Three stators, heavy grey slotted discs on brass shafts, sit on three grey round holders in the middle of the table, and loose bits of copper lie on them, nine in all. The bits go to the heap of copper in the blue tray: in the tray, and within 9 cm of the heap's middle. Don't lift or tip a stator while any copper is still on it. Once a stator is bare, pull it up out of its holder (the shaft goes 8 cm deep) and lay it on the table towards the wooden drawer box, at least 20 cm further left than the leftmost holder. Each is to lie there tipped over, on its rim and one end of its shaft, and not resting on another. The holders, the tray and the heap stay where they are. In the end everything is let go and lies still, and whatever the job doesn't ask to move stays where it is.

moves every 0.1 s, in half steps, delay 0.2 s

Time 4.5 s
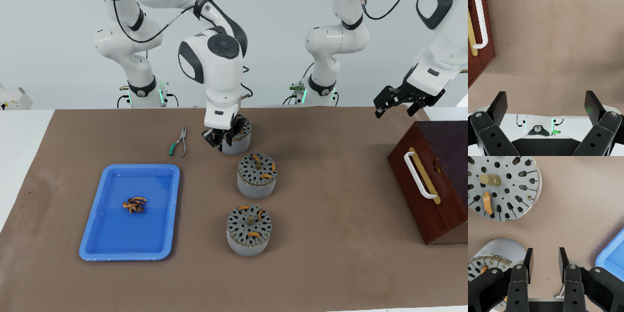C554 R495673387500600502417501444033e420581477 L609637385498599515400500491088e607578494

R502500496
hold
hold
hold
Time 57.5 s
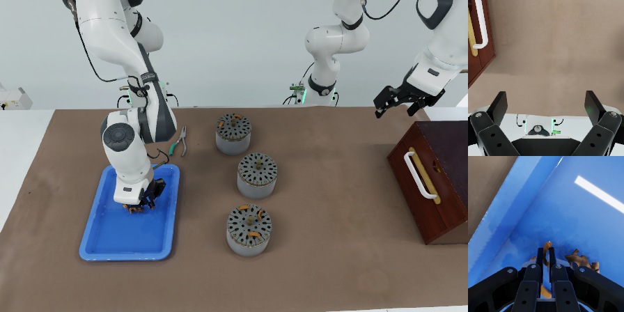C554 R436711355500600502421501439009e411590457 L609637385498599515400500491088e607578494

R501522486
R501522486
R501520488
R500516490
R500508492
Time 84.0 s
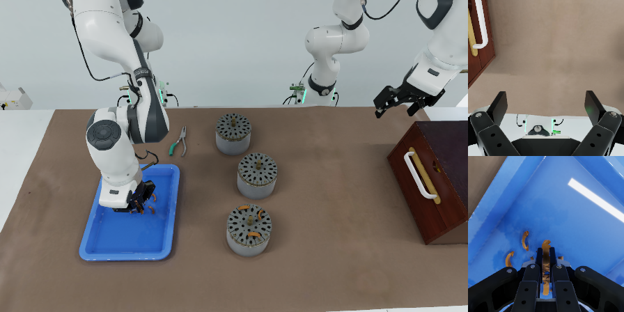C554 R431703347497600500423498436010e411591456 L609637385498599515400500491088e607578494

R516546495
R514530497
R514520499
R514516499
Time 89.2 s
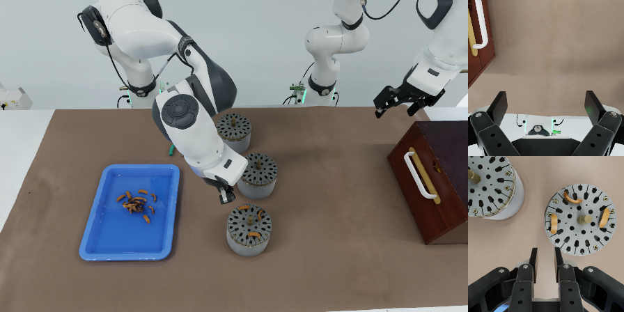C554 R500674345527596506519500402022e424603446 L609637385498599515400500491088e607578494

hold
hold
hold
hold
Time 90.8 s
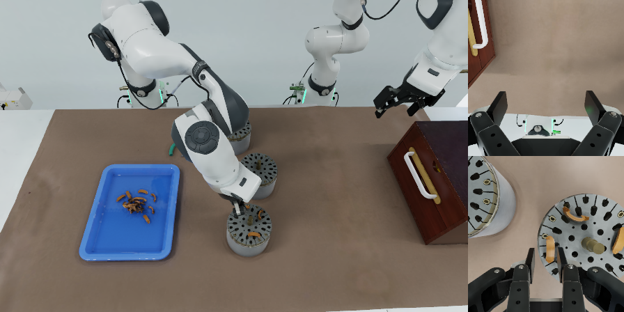C554 R509689345527596507518503402029e428611441 L609637385498599515400500491088e607578494

R502512496
R502510496
R502510496
R502510496
R502510498
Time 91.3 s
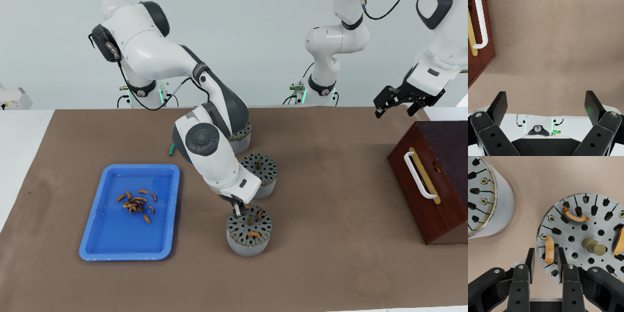C554 R509690344527596507518502402029e428612441 L609637385498599515400500491088e607578494

R500506498
hold
hold
hold
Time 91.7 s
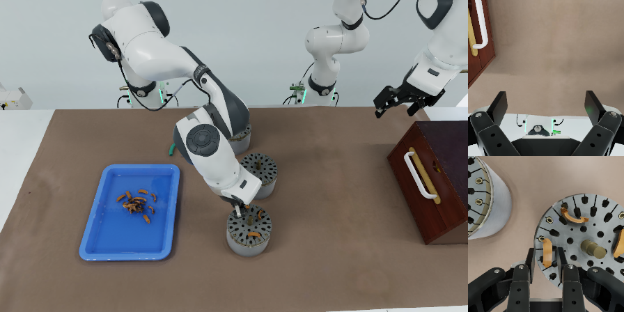C554 R510691344527596506518501402029e429612441 L609637385498599515400500491088e607578494

R498498502500500502471
R498498502500500500471
R498498502500500500471
R498500504500500500487
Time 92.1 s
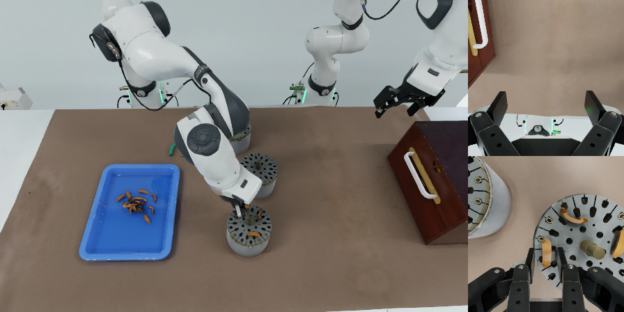C554 R510691344527596505519500402021e429612441 L609637385498599515400500491088e607578494

R498498504500500500490
R498498504500500500490
R498498504500500500490
hold
hold
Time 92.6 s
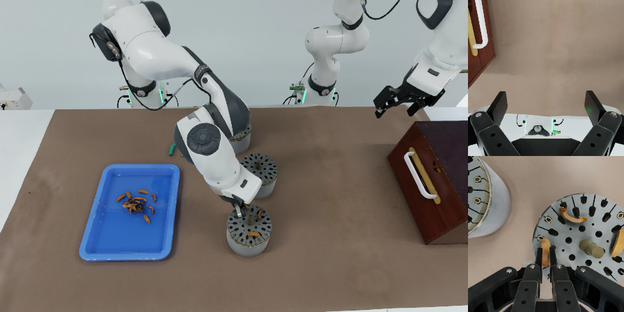C554 R510691344527596505519500402010e429611442 L609637385498599515400500491088e607578494

hold
R500480500
R500462500
R496424500
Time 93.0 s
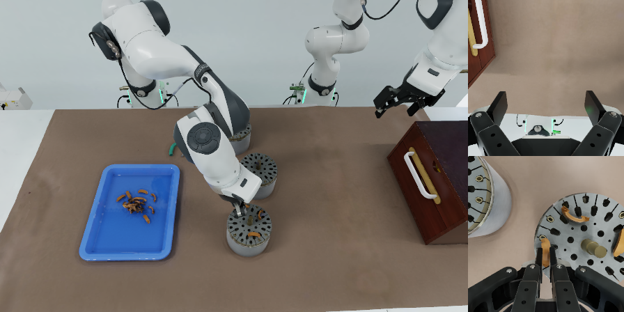C554 R509691344526596505519500402010e429611442 L609637385498599515400500491088e607578494

R492394500
R442394500502500502490
R394410496504502506490
R350454496504502510490
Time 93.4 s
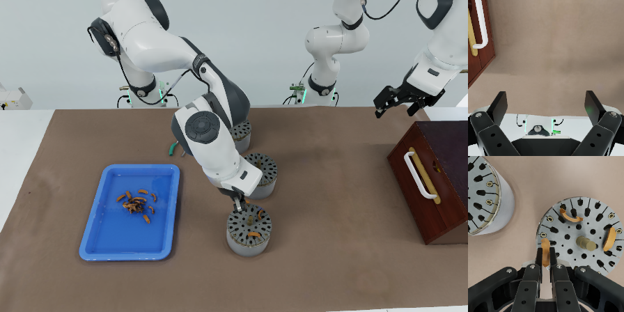C554 R508682344526596504519498402010e427608444 L609637385498599515400500491088e607578494

R326490499503500512490
R320524506501500514490
R323540513501500516490
R329550513497500518490
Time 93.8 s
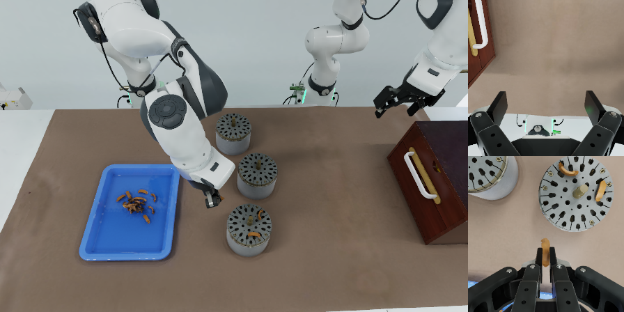C554 R487674341521598503519499402010e421601447 L609637385498599515400500491088e607578494

R335552513495498520490
R337554511495498520490
R339554509495498520490
R346552506495498518490
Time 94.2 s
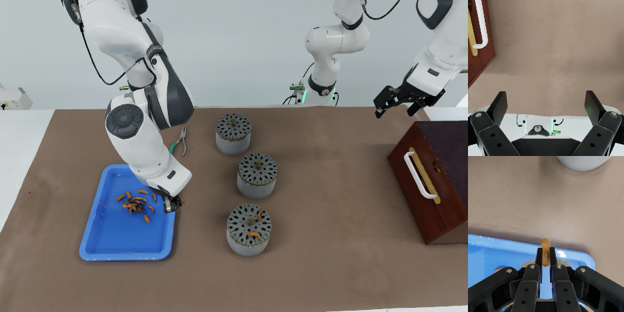C554 R460683342512599503518501402010e413595452 L609637385498599515400500491088e607578494

R352550502495498516490
R380560501495498512490
R404570498498498510490
R444576498498498506490
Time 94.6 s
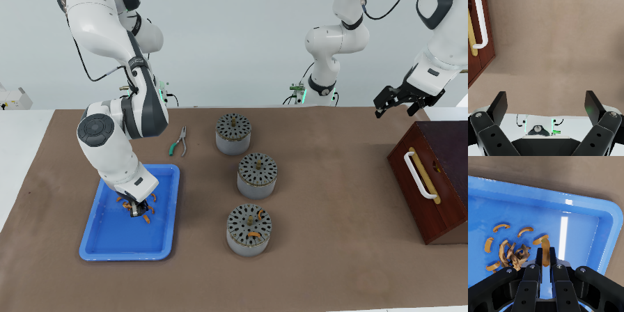C554 R435692343503600501518501402010e408592454 L609637385498599515400500491088e607578494

R474580495
R495574488
R505568482
R505554478
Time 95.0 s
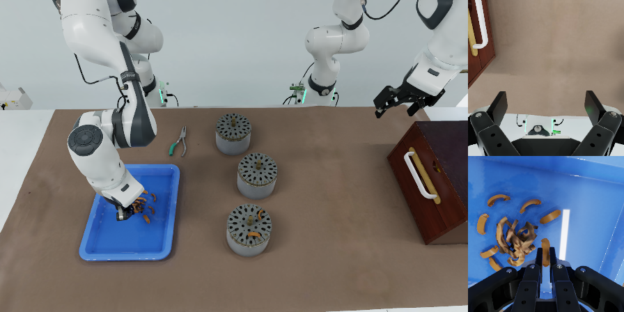C554 R424703345500600501518501402010e406592454 L609637385498599515400500491088e607578494

R505542476
R505526476
R505512476
R505506478
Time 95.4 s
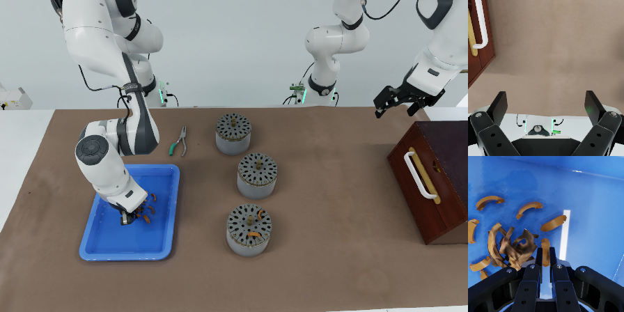C554 R424711345500600501519501402010e406594451 L609637385498599515400500491088e607578494

R505502478
R505502478
R505502478
R505502478
R507504480
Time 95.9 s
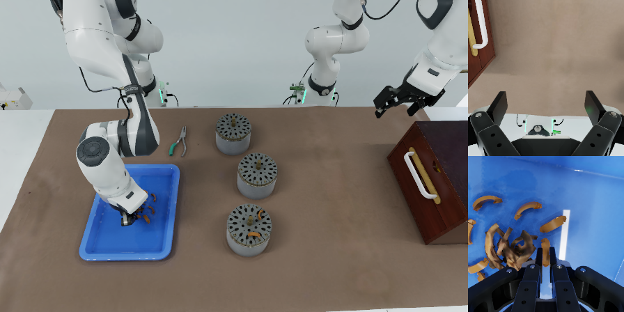C554 R424712345499600501519501402010e406594450 L609637385498599515400500491088e607578494

R507504484
R506504490
R504502496
hold
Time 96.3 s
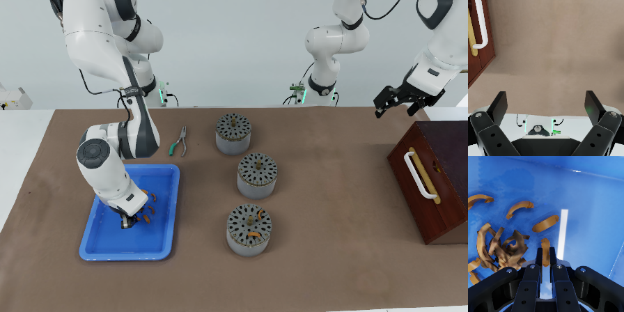C554 R425713343499600500520500402010e406596449 L609637385498599515400500491088e607578494

R498496506
R498496508
R498496508
R498496508
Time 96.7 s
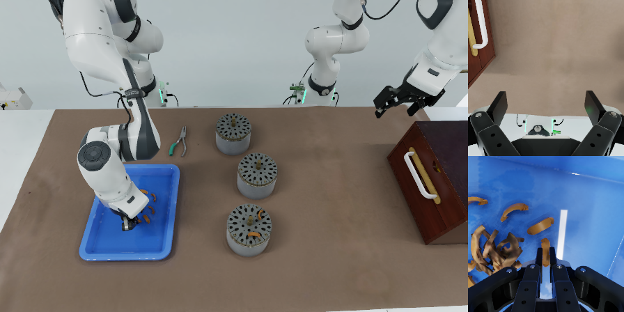C554 R425713342500600500520500402010e406596448 L609637385498599515400500491088e607578494

R498496506
R500496506
R500496504
R500496504
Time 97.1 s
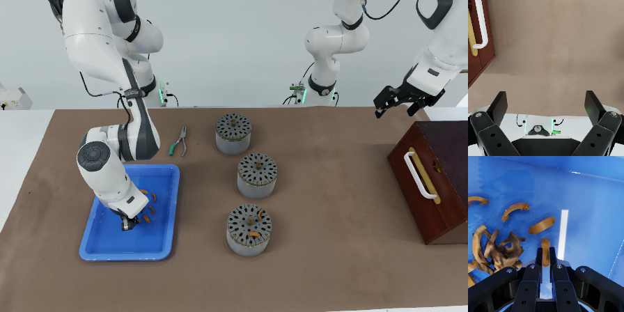C554 R425713342500600500519500402010e406596448 L609637385498599515400500491088e607578494

R500494504
R498496504
R498496504
R498498504
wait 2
R500502504
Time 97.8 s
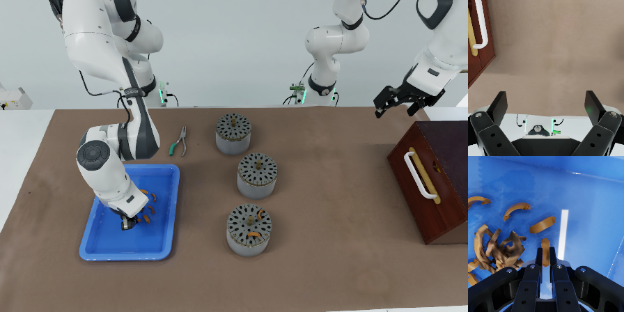C554 R425712342499600500519500402010e406596449 L609637385498599515400500491088e607578494

hold
hold
hold
hold
hold
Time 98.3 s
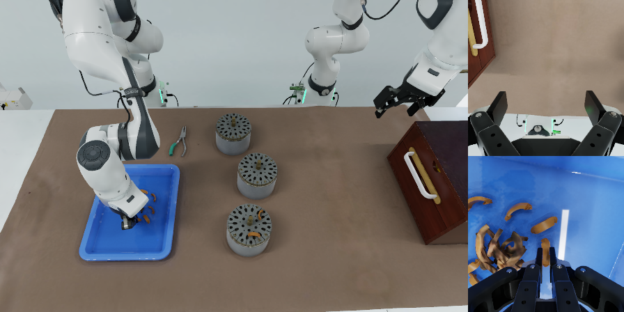C554 R425713343499600501519501402010e406596449 L609637385498599515400500491088e607578494

hold
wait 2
R500500498500500500514
R500500498500500500513
R500482498500500500513
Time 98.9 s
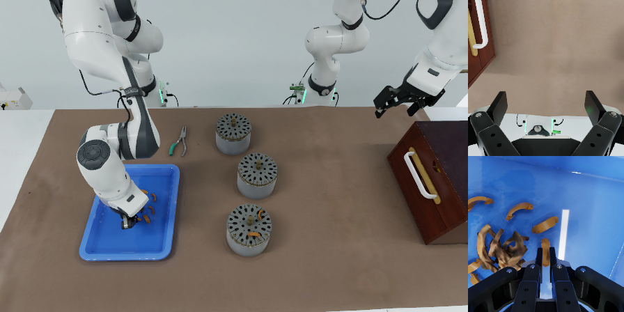C554 R425713343499600501519501402010e406596449 L609637385498599515400500491088e607578494

R500462498500500500505
R508422496498504498500
R516390495500506498500
R563374487498522490500
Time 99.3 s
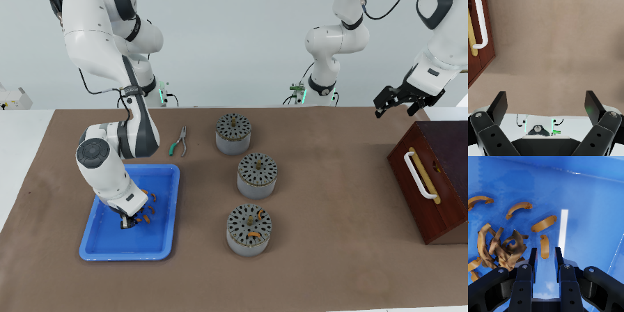C554 R425710342499600500519500402023e406595450 L609637385498599515400500491088e607578494

R605374476499536484500
R648394466497550478500
R672416459497558474500
R682434454497566470500
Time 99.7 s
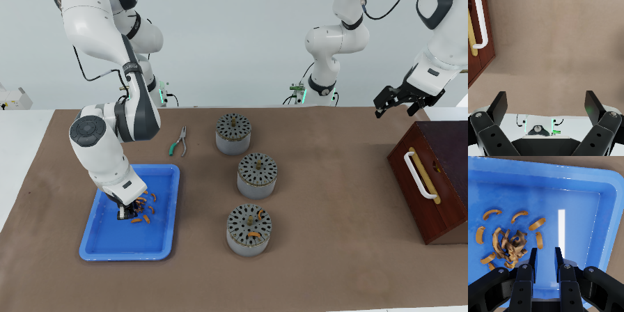C554 R432692341502600497507496400023e407591455 L609637385498599515400500491088e607578494

R684442450497570468500
R685452442497572466500
R687460434495572466500
R683474432495564468500
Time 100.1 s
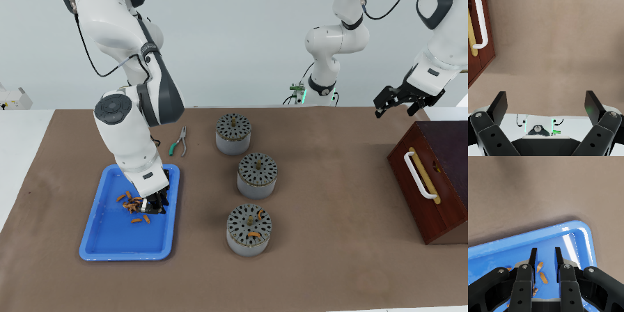C554 R454680337511599491477493403023e412591456 L609637385498599515400500491088e607578494

R677486431495558472500
R653498438497544476500
R631504441497534482500
R598508448499522488500
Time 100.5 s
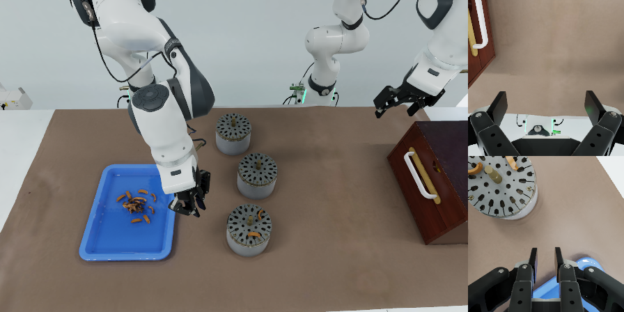C554 R483672331520596481442496419023e420596452 L609637385498599515400500491088e607578494

R574508453498516490500
R546510462498508494500
R527510471
R517510479
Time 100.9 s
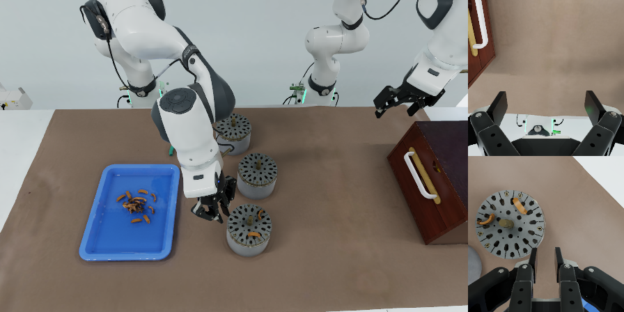C554 R496672327524594477432499427023e426602448 L609637385498599515400500491088e607578494

R515508485
R517508487
R516508489
R512506493
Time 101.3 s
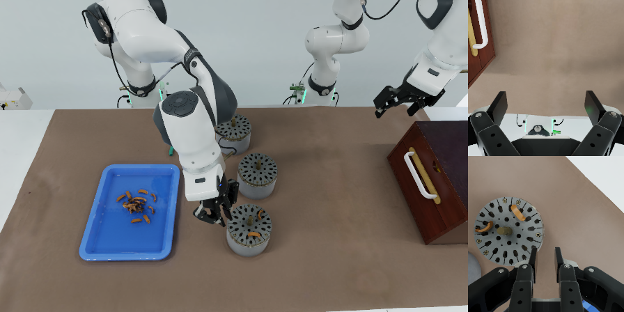C554 R497672325524594476431499427023e427604447 L609637385498599515400500491088e607578494

R508502496
hold
R500494502
R498494504
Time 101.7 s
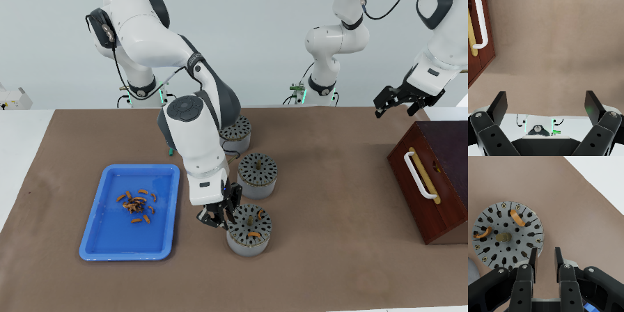C554 R499674323524594476431499427023e428606445 L609637385498599515400500491088e607578494

R498498504
R498500504
R498500504
R498500504
